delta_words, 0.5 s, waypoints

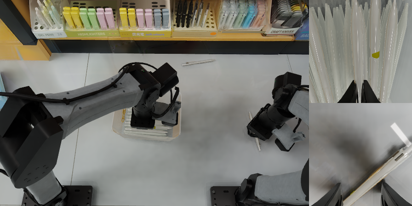R 345 714 216, 0 100 0, -70 0 -72, 42. L -27 665 230, 0 100 0, -8 0 -100, 7. Camera 727, 1 92 40, 100 -1 0

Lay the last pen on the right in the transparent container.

R away 1 tipaway 0 close 42 L down 1 tipaway 0 open 15
